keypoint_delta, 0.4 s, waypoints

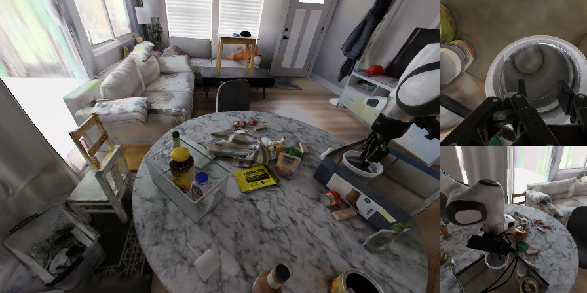R 509 370 418, 2 100 -3, -50 -1 -87, 39. Camera 515, 3 62 78, 100 -5 0

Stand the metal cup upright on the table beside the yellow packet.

R500525498498500509493502502
